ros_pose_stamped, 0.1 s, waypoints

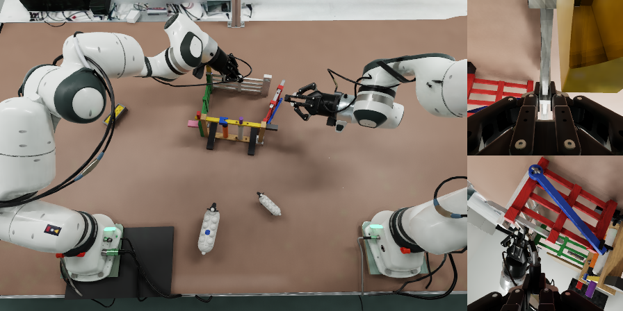R 444 -172 193, 40 85 -33, -86 22 -46, 14. L 597 -2 101, -8 -64 -77, 99 -13 1, 15. Camera -85 30 1055, 34 0 -94, -1 -100 0
right_pose: {position: {x: 0.4437, y: -0.1715, z: 0.1932}, orientation: {x: -0.598, y: 0.555, z: 0.176, w: 0.551}}
right_gripper: {position: 0.0137}
left_pose: {position: {x: 0.5969, y: -0.0018, z: 0.1014}, orientation: {x: 0.709, y: 0.617, z: -0.255, w: 0.229}}
left_gripper: {position: 0.0149}

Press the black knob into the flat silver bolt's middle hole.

right_pose: {position: {x: 0.4808, y: -0.1600, z: 0.2034}, orientation: {x: -0.471, y: 0.594, z: 0.277, w: 0.590}}
right_gripper: {position: 0.0000}
left_pose: {position: {x: 0.5968, y: -0.0018, z: 0.1015}, orientation: {x: 0.707, y: 0.619, z: -0.256, w: 0.227}}
left_gripper: {position: 0.0003}
